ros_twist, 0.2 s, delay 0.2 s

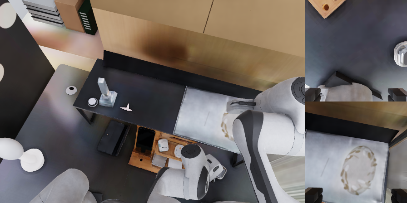R 330 -313 433, 23 -1 -97, -2 -100 0, 78. L 120 -222 96, -31 -35 -88, 65 -75 7, 76. Camera 8 6 1133, 43 2 -90, 8 -100 1

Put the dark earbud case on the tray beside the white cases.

right_twist: {linear: {x: 0.000, y: 0.000, z: 0.000}, angular: {x: 0.00, y: 0.00, z: 0.00}}
right_gripper: {position: 0.078}
left_twist: {linear: {x: 0.062, y: 0.003, z: -0.044}, angular: {x: 0.25, y: -0.46, z: -0.58}}
left_gripper: {position: 0.078}
